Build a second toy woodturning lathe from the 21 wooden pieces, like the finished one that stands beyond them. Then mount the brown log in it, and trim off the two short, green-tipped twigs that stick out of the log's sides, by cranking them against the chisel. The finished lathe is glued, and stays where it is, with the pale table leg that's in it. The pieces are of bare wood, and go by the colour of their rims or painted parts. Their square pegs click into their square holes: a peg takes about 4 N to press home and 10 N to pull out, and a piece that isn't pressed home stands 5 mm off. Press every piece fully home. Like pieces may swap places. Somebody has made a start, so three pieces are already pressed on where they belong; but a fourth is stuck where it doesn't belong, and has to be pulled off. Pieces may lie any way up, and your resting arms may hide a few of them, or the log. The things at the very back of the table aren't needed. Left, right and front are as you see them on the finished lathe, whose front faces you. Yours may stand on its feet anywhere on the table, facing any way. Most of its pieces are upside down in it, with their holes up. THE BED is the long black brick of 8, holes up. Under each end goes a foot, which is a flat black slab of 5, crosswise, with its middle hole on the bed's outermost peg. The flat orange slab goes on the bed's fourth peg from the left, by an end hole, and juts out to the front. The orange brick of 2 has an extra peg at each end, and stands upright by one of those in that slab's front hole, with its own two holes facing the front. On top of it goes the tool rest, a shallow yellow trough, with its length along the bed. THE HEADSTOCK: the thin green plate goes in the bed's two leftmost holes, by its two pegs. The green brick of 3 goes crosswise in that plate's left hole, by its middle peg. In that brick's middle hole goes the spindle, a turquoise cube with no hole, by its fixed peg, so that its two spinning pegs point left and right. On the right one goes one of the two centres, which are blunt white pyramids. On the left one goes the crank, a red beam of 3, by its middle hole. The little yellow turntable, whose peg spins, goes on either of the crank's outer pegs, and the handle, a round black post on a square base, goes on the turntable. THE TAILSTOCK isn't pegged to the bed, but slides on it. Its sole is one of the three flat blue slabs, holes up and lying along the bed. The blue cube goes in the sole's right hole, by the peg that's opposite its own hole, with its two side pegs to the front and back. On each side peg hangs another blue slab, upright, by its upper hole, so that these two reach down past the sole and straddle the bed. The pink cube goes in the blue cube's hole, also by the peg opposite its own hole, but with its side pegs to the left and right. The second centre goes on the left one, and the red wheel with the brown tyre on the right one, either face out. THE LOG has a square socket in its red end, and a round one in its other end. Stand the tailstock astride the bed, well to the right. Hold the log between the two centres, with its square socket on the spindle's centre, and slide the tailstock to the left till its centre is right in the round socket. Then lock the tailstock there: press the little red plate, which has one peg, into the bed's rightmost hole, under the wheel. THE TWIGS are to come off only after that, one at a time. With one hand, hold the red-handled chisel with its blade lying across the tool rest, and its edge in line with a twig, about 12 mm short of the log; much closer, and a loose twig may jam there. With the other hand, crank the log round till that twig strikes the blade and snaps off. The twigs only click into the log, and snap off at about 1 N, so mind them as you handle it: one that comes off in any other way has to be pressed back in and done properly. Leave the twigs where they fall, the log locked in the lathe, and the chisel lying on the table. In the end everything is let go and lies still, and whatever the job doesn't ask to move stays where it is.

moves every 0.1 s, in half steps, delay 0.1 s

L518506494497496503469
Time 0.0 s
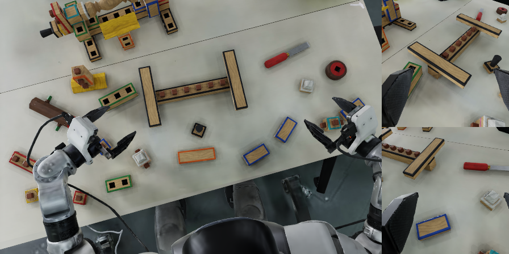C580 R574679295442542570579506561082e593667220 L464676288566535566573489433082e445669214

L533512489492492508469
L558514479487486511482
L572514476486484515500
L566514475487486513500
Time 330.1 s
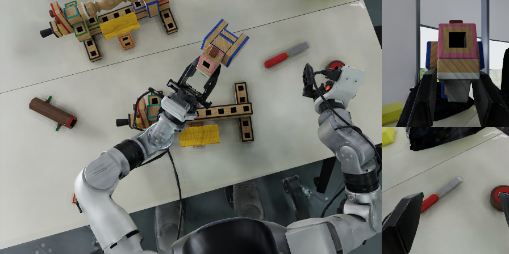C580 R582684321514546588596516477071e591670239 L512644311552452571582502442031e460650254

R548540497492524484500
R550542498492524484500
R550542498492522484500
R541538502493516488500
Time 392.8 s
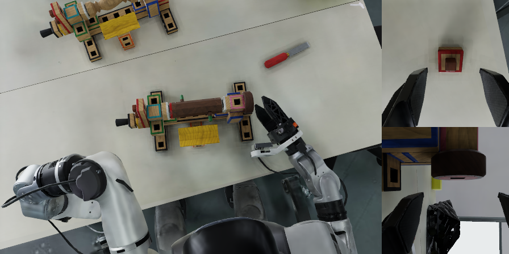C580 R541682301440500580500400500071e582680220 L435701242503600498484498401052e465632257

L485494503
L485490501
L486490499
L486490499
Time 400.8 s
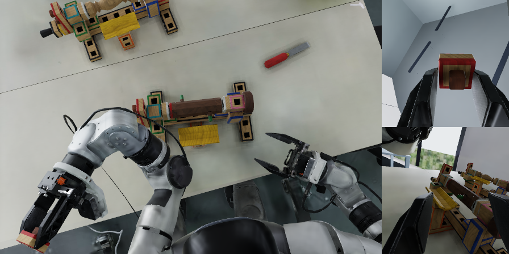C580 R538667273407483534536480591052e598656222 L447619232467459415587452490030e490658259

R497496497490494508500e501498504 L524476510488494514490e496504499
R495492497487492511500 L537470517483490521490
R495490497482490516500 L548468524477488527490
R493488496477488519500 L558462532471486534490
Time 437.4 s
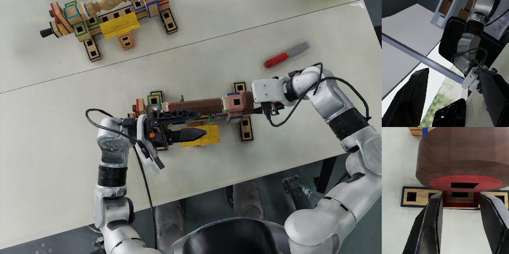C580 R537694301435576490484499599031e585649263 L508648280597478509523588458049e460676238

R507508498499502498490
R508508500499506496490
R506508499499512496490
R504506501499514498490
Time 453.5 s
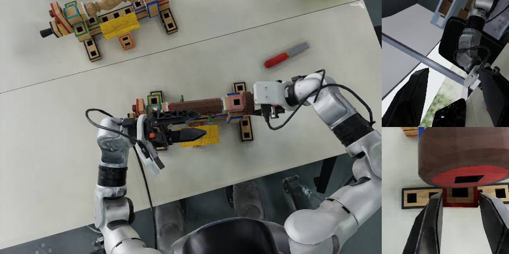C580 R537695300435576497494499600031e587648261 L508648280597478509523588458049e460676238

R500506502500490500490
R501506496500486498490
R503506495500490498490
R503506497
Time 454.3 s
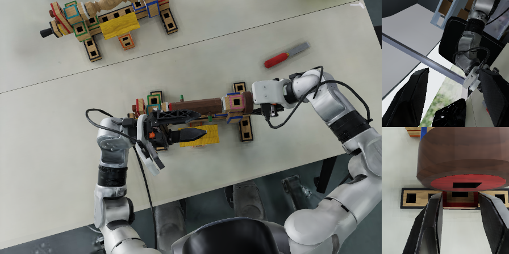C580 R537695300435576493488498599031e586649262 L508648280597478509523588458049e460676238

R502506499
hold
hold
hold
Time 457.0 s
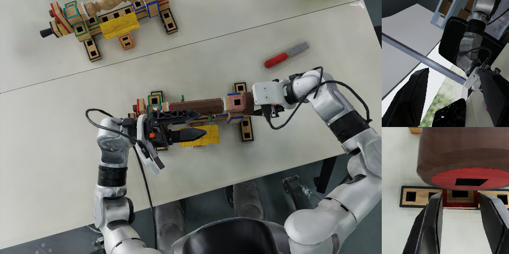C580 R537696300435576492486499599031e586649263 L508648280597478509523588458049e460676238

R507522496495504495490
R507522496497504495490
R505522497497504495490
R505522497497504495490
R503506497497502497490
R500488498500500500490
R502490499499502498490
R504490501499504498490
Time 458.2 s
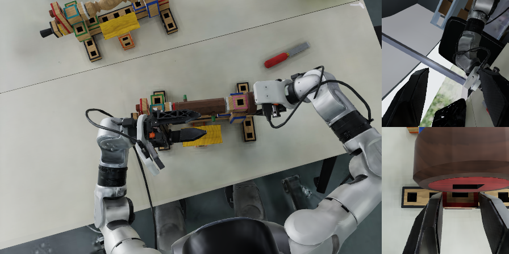C580 R539696300438578492489501599031e587648262 L508648280597478509523588458049e460676238

R495492503
R497494503
R497494503
R496494501
R496496501
R496496501
R496498501
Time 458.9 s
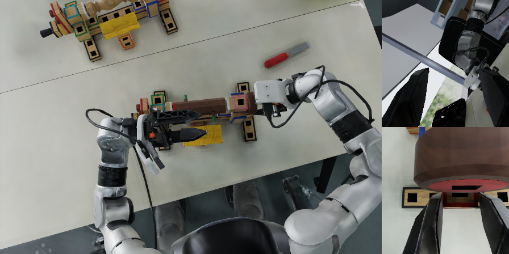C580 R539695301437578493490500599031e587648262 L508648280597478509523588458049e460676238

R496498501
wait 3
R500496500
R502494500501498504490
R502492500
R502494499
R503500495
R503502495
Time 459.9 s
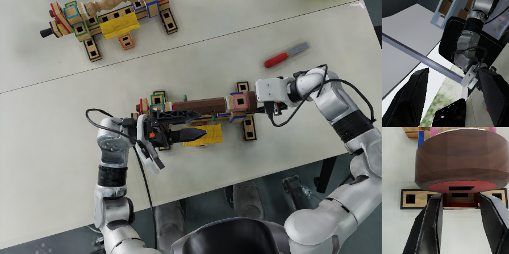C580 R539693301436576494490498599031e587648262 L508648280597478509523588458049e460676238

R503502495
R503504495
R503504495
R503504495
R503504497
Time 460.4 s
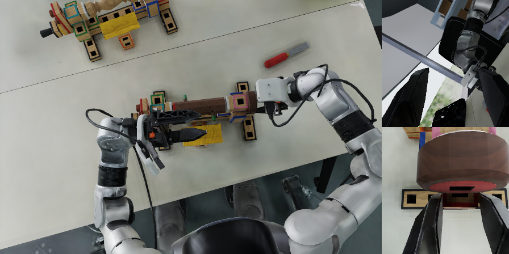C580 R539693301436576494489499599031e587648262 L508648280597478509523588458049e460676238

R503504497
R502504499
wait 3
R502504499498498500490
R502508499
R502510500499492498490
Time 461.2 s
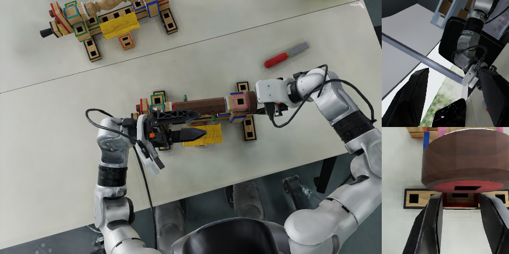C580 R539694300435576492488500599031e587648262 L508648280597478509523588458049e460676238

R499510504500488498490
R500506502500486498490
R498504500502490499490
R501500496502494499490
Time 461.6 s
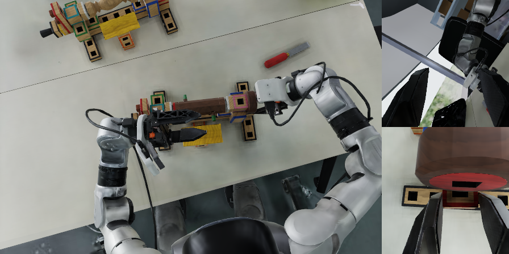C580 R539695301436576488483501599031e585650263 L508648280597478509523588458049e460676238

R503500495
R505500495500502498490
R507502496500508500490
R506504499498514500490
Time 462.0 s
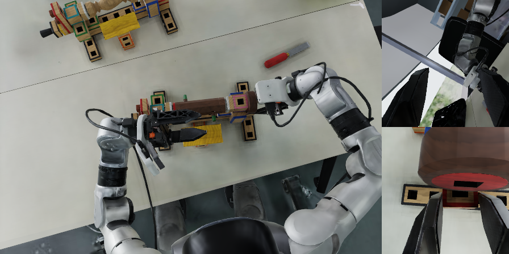C580 R540695301436576490483499599031e586649263 L508648280597478509523588458049e460676238

R504504501498518500490
R501504502497518497490
R500504502499516498490
R498504501498512500490
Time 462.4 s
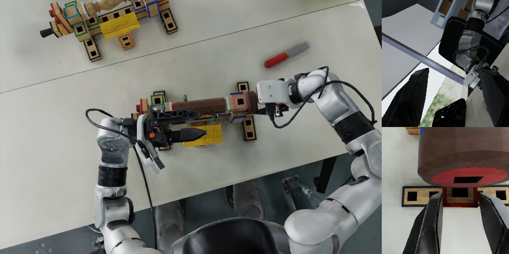C580 R540695301436577495492500600031e587648261 L508648280597478509523588458049e460676238

R496504501498508500490
R496506499498502500490
R495506497500498500490
R499506498500492500490
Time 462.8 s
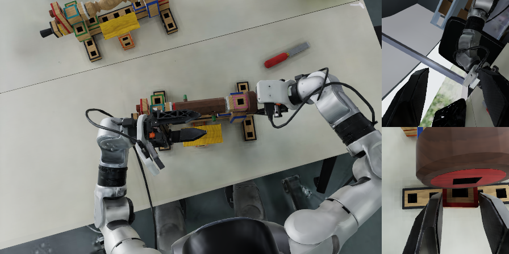C580 R540695301436577496494500600031e587648261 L508648280597478509523588458049e460676238

R500506498500486500490
R502504500500488500490
R504502501500494498490
hold
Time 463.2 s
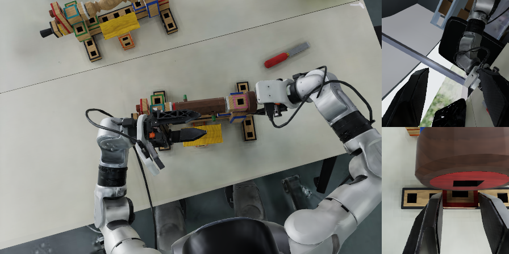C580 R539695300435576492488500599031e587649262 L508648280597478509523588458049e460676238

hold
hold
R504504499
R504508499
R506512499499500498490
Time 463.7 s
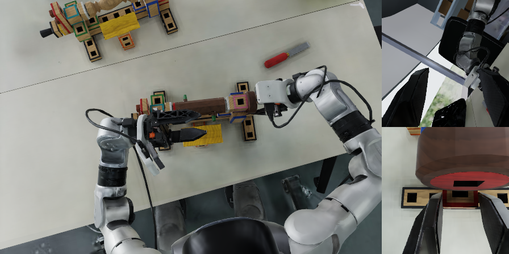C580 R539695300435576492487499599031e587649262 L508648280597478509523588458049e460676238

R507516498
R505516495497500497490
R505516495
R507520496495502495490
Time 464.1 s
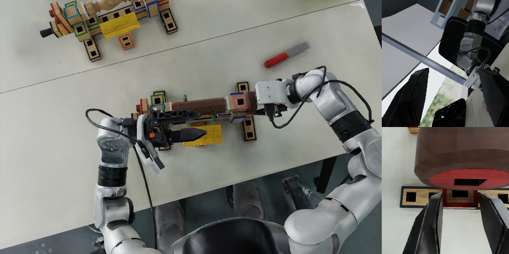C580 R539696300435576492486499599031e586649262 L508648280597478509523588458049e460676238

R507524496495502495490
R508524494496502493490
R508522494498502493490
R508522494498502493490
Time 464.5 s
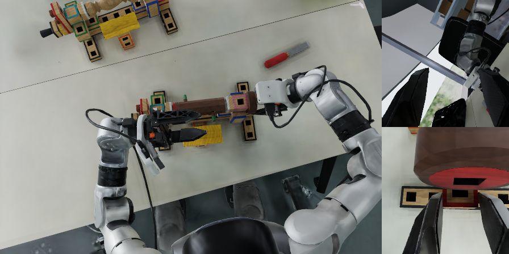C580 R539696300435575491486500599031e586650262 L508648280597478509523588458049e460676238

R509522496498502493490
R511522496498502493490
R509522496496502493490
R510522494496502493490
R508522494495502495490
R508522494497502495490
R508522494495502495490
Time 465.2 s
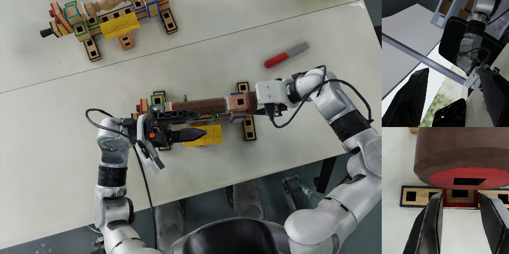C580 R539696300435576491486499599031e586650263 L508648280597478509523588458049e460676238

R508526494495504495490
R510528492495506495490
R510530492495506495490
R508532492493508496490
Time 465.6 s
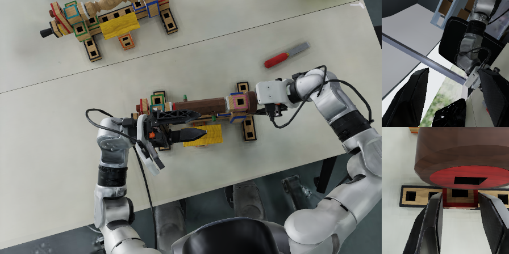C580 R539696300435575491485498599031e586650263 L508648280597478509523588458049e460676238

R510530492490508489490
R508530492490506483490
R508528492499506487490
R510530492507504496490
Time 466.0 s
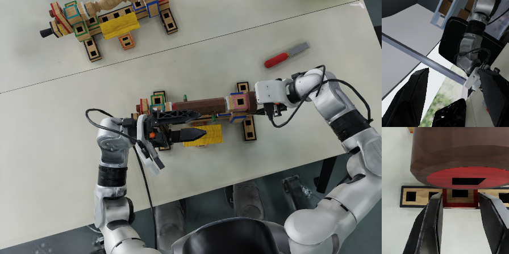C580 R539697301436577491487500599031e586650263 L508648280597478509523588458049e460676238

R510528494503504505490
R508528494493504511490
R508526494483504504490
R508526492475504494490
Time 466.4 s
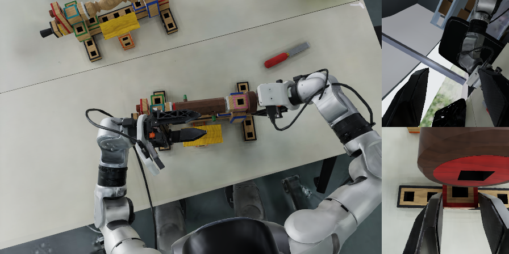C580 R539697300432573493486497599031e587650262 L508648280597478509523588458049e460676238

R508524492484504482490
R508520492495504476490
R510522492501504486490
R510522494500504498490
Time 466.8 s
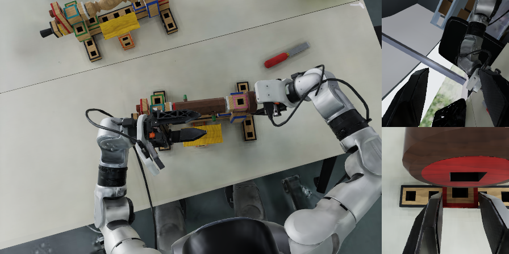C580 R539698301437577491487501599031e586650263 L508648280597478509523588458049e460676238

R510520494
R508520492
R508520492494504499490
R508520492495504497490
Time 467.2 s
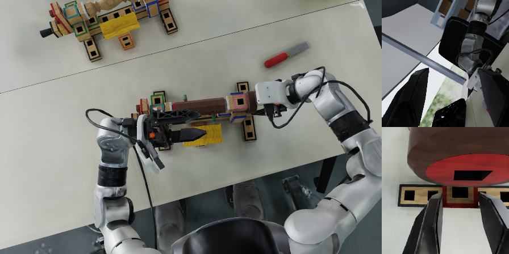C580 R539698301435576492487500599031e586650262 L508648280597478509523588458049e460676238

R506520491495504497490
R508520492495504497490
R508520492495504497490
R508520492495506497490
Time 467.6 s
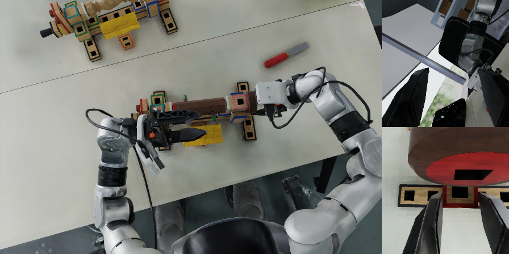C580 R539698301435576492487499599031e586650263 L508648280597478509523588458049e460676238

R508520492490506491490
R510520494487506485490
R510520494489506487490
R510520492492504490490
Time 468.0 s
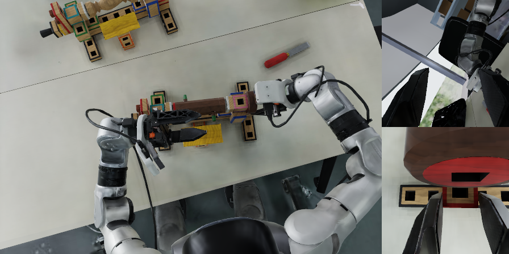C580 R539698301437577490488502599031e586650263 L508648280597478509523588458049e460676238

R507512496495502495490
R505506497497502495490
R502500499499500496490
R500492502500500498490
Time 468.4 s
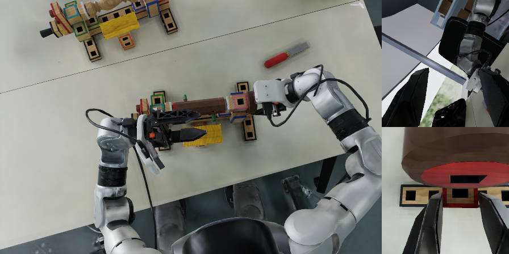C580 R539698301438578490488503599031e585650263 L508648280597478509523588458049e460676238

R501494502
R501496502
R501496502
R501496502
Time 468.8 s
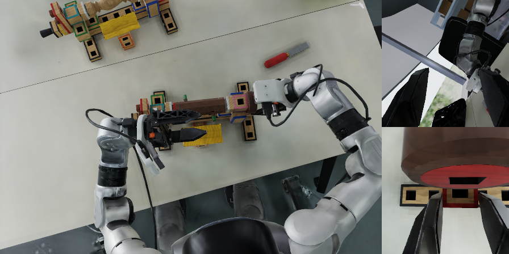C580 R539698300438578490488503599031e585650263 L508648280597478509523588458049e460676238

R501496502
R501496502
R501496502
R501496502
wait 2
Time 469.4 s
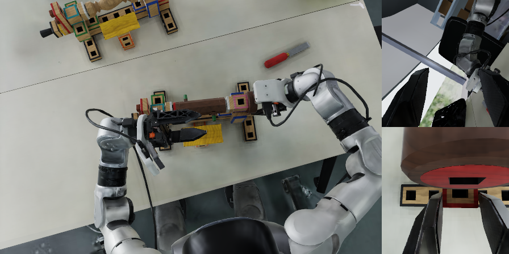C580 R540697301439578490488503599031e585649263 L508648280597478509523588458049e460676238

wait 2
R500502502
R500504500
R500504500500500500521
R499504498500500500521
R499504498500500500516
R499504498
R495504495
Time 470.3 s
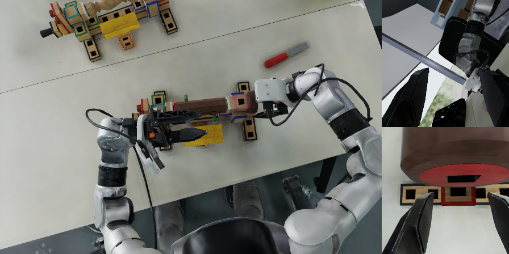C580 R540697301439579491489503599050e586649263 L508648280597478509523588458049e460676238

R495506495
R497504497
R509494498
R520484501
R531468516497506503500
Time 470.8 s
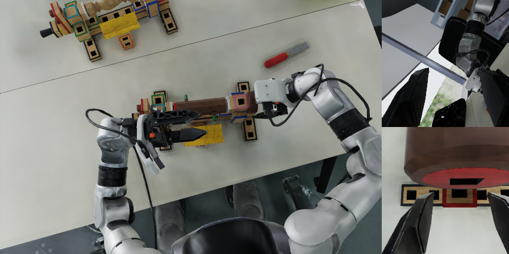C580 R541696300439579490488503599050e586649263 L508648280597478509523588458049e460676238

R537454534496514507500
R528452548493526513500
R516458551490536514500
R509468547488540516500
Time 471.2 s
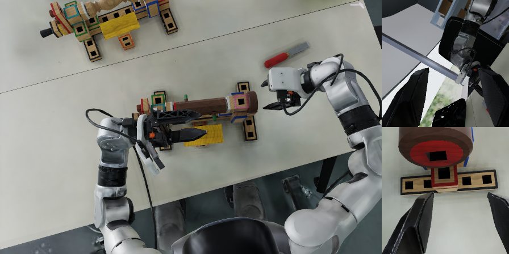C580 R546689308435576496500506600050e585647264 L508648280597478509523588458049e460676238

R506472543488542518500
R505476540488544518480
R503476540489544518480
R502478535489542518490
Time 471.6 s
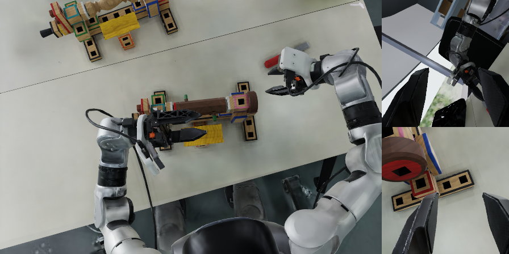C580 R548686315429570509525513596032e584647265 L508648280597478509523588458049e460676238

R503480532489542518500
R503482530488542518500
R506484528488544518500
R506488526488544518500
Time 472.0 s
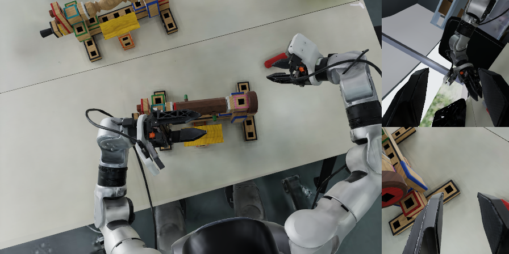C580 R549683321428565524548522585031e585646264 L508648280597478509523588458049e460676238

R505488522488542518500
R501488521487542520500
R502488519488542518500
R502490519489542518500e511492490
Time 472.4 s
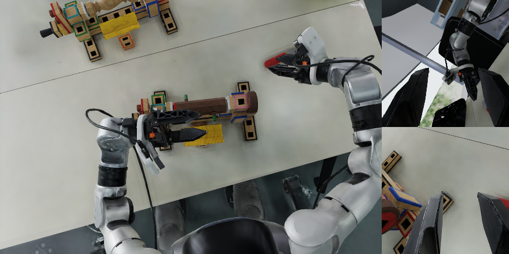C580 R550682324430561537564531570031e586647263 L508648280597478509523588458049e460676238

R502488517489540518500e511492488
R501494515487540520500
R499496512487540520500
R501492515489542520500
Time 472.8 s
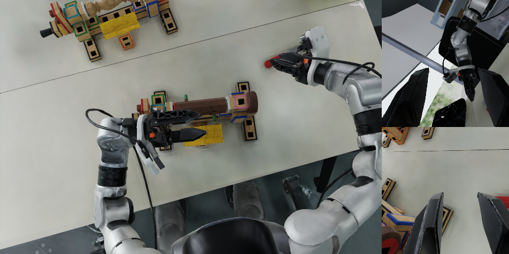C580 R552683328437558552578543546031e588647261 L508648280597478509523588458049e460676238

R501488515491540519500
R501488515491540519500
R501488515491540519500
R501488513491542520500e497556487
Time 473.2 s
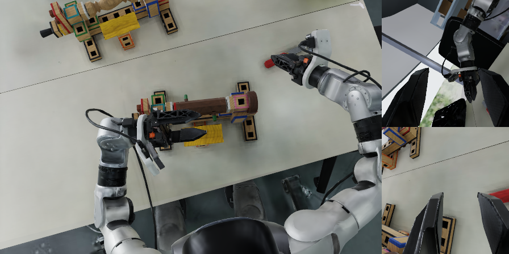C580 R553684330448557563583551522031e589651259 L508648280597478509523588458049e460676238

R501488513493542521500
R507480514495542519500
R513478515496542516500
R512488509494540515500
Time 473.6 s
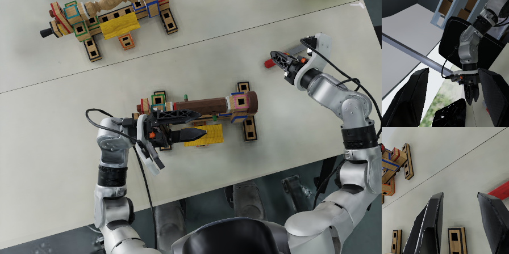C580 R553685332459556572579561496031e586663257 L508648280597478509523588458049e460676238

R515492506495542513500
R514498503492542515500
R512500503492540515500
R510506500492540515500
